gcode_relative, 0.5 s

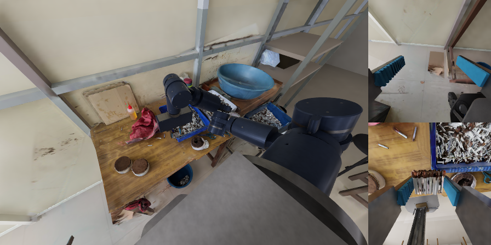R 453 -249 130, 1 0 -100, -23 -97 0, 45. L 414 424 -108, 72 -1 -69, 0 -100 1, 92. Base. Head -38 50. Camera 139 -50 656, 51 -41 -76, -62 -78 1

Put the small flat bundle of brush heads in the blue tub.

T1 G91 G1 X9.0 Y-20.9 Z-13.8 A0.1 B0.1 C0.3 S35.5
